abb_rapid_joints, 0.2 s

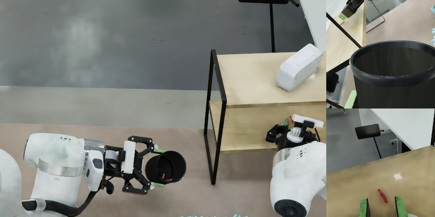R joints 22 -6 -10 -140 -136 142 151, 623 -340 192, 95 -23 -23, -24 -97 0, 32. L joints -27 -4 2 -136 -96 127 161, 464 17 182, 13 -93 -35, -88 5 -47, 80. Camera -196 -6 1075, 70 3 -71, 4 -100 0
T_ROB_R: MoveAbsJ [22.2,-6.2,-9.8,-139.6,-135.9,141.8,150.5], vmax, fine, tool0;
T_ROB_R: g_MoveTo 31.5;
T_ROB_L: MoveAbsJ [-26.7,-4.3,1.7,-135.7,-96.0,127.0,161.3], vmax, fine, tool0;
T_ROB_L: g_MoveTo 79.9;

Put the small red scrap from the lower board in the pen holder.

T_ROB_R: MoveAbsJ [22.1,-4.9,-10.1,-138.5,-137.0,142.1,151.6], vmax, fine, tool0;
T_ROB_R: g_MoveTo 31.1;
T_ROB_L: g_MoveTo 39.6;
